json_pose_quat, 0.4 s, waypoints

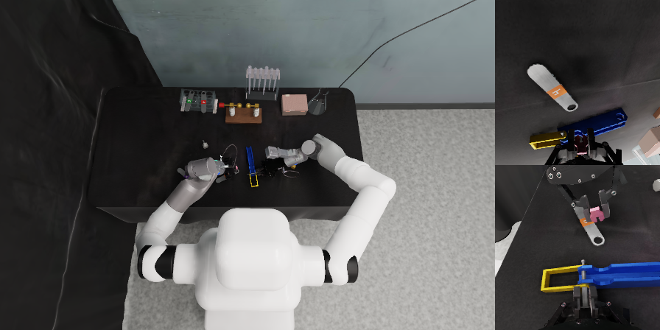R 387 -51 26, -19 80 -57, 98 17 -9, 11. L 389 61 64, 30 -39 -87, 95 13 27, 17. Camera -6 10 1245, 33 -1 -94, 2 -100 1
{"right": {"position": [0.387, -0.051, 0.026], "rotation": [0.381, -0.584, -0.664, -0.268], "gripper": 0.011}, "left": {"position": [0.389, 0.061, 0.064], "rotation": [0.251, 0.660, 0.707, -0.044], "gripper": 0.017}}

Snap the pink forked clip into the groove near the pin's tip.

{"right": {"rotation": [0.383, -0.583, -0.665, -0.268], "gripper": 0.000}, "left": {"position": [0.374, 0.025, 0.062], "rotation": [0.250, 0.648, 0.717, -0.065], "gripper": 0.000}}
